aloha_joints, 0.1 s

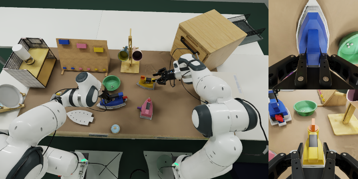R joints 15 15 -14 -120 76 115 -128, 582 -161 116, 10 85 -52, 99 -12 0, 49. L joints -15 -15 -14 -149 -27 143 -114, 413 157 89, 10 -27 -96, 95 32 1, 25. Camera -28 -24 1046, 48 1 -88, 3 -100 1
[-0.255, -0.265, -0.252, -2.594, -0.466, 2.503, -1.988, 0.28, 0.259, 0.269, -0.236, -2.090, 1.321, 2.009, -2.230, 0.56]

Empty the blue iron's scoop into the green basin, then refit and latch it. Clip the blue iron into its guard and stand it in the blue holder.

[-0.205, -0.324, -0.130, -2.472, -0.332, 2.313, -1.669, 0.00, 0.259, 0.269, -0.236, -2.090, 1.321, 2.009, -2.230, 0.57]
